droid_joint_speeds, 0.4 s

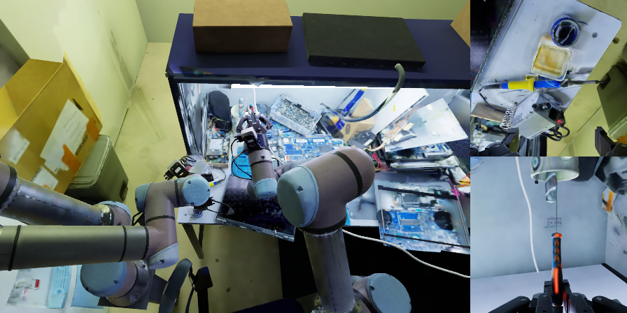R joints 121 -49 111 -254 -107 -1, 563 11 302, 95 22 22, -23 97 4, 15. L joints 17 -108 143 -121 -56 -98, 351 214 122, 53 23 -82, -40 92 0, 87. Camera -85 32 992, 54 3 -84, 8 -100 2

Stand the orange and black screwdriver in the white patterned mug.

[-0.03, 0.03, -0.10, 0.14, 0.03, 0.02, 1.00, 0.00, 0.00, 0.00, 0.00, 0.00, 0.00, 0.00]
